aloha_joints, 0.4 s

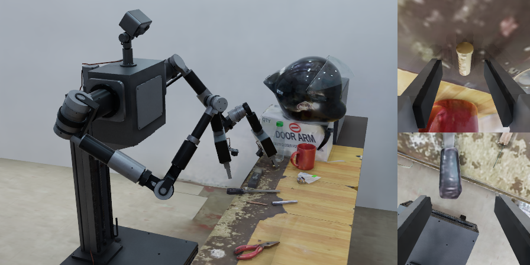R joints 150 -98 -122 -91 28 129 27, 511 -57 98, 23 9 -97, 37 -93 1, 45. L joints -127 -78 152 -107 -11 114 90, 623 267 23, 40 23 -89, -50 86 0, 31. Torso joints 492. Base. Camera 985 -1621 857, -33 88 -34, 93 36 0
[-2.216, -1.360, 2.646, -1.864, -0.194, 1.983, 1.568, 0.37, 2.612, -1.716, -2.125, -1.585, 0.490, 2.251, 0.464, 0.55, 0.492, 0.000, 0.000, 0.000]

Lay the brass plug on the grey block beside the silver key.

[-2.176, -1.384, 2.601, -1.851, -0.138, 1.979, 1.622, 0.37, 2.612, -1.716, -2.125, -1.585, 0.490, 2.251, 0.464, 0.53, 0.492, 0.000, 0.000, 0.000]
